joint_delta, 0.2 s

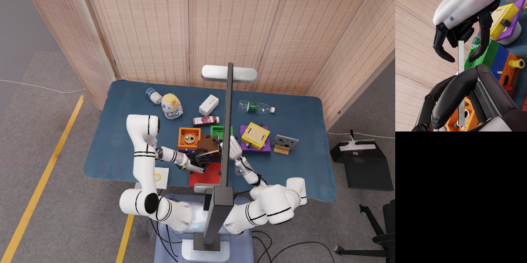R joints 28 -111 20 -66 -120 80 -21, 375 -41 201, 36 77 -53, 38 40 83, 30, tips -17 92 122, -33 117 147, -32 73 91, -46 74 76, -62 80 65. L joints -97 -73 39 -105 94 58 -220, 327 -2 205, 85 -51 -14, -38 -40 -83, 8, tips 14 93 110, 41 106 143, 35 74 84, 48 75 70, 64 78 60. Camera -183 38 1301, 49 1 -87, 4 -100 1

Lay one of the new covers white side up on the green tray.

R505492501510501500503496t500500500i500500500m500500500 L500500500500500500500492t500500500i500500500l500500500
